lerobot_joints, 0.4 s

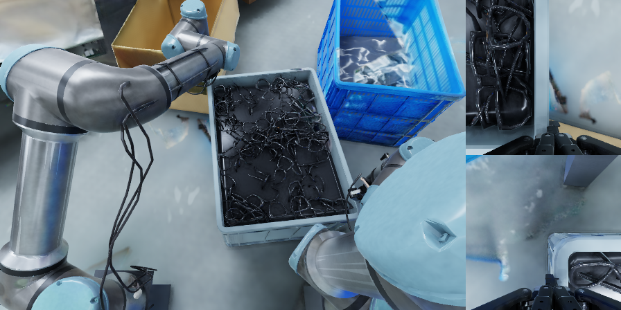R joints 48 -94 153 -149 -90 -48, 289 -388 355, 0 0 -100, -10 99 0, 0. L joints 67 -38 64 -116 -90 -29, 775 122 352, 0 1 -100, -12 99 1, 0. Camera 52 -19 1126, 45 3 -89, 1 -100 -3
{"right_j1.pos": 48.3, "right_j2.pos": -94.4, "right_j3.pos": 153.4, "right_j4.pos": -149.4, "right_j5.pos": -90.2, "right_j6.pos": -47.8, "right_grip.pos": 0, "left_j1.pos": 67.3, "left_j2.pos": -37.9, "left_j3.pos": 64.4, "left_j4.pos": -116.4, "left_j5.pos": -89.9, "left_j6.pos": -29.5, "left_grip.pos": 0}

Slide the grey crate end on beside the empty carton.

{"right_j1.pos": 48.6, "right_j2.pos": -95.3, "right_j3.pos": 154.6, "right_j4.pos": -149.7, "right_j5.pos": -90.2, "right_j6.pos": -46.1, "right_grip.pos": 0, "left_j1.pos": 66.8, "left_j2.pos": -36.8, "left_j3.pos": 62.4, "left_j4.pos": -115.6, "left_j5.pos": -89.9, "left_j6.pos": -28.2, "left_grip.pos": 0}
